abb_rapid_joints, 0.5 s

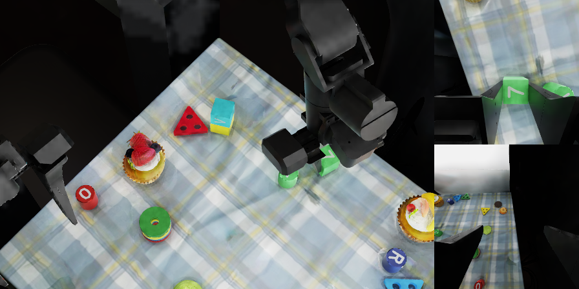R joints -1 71 74 -44 0 1, 355 -254 266, 75 -1 -66, -2 -100 -1, 86. L joints -13 124 94 -44 1 2, 462 140 24, 27 -8 -96, -27 -96 1, 26. Camera 634 -275 921, -31 32 -90, 72 69 0
T_ROB_R: MoveAbsJ [-0.8,70.9,73.5,-44.2,-0.1,0.7], vmax, fine, tool0;
T_ROB_R: g_MoveTo 86.0;
T_ROB_L: MoveAbsJ [-13.2,123.8,94.1,-44.2,0.9,2.3], vmax, fine, tool0;
T_ROB_L: g_MoveTo 26.4;

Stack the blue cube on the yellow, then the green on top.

T_ROB_L: MoveAbsJ [-16.4,104.8,84.4,-55.0,7.8,25.7], vmax, fine, tool0;
T_ROB_L: g_MoveTo 19.4;
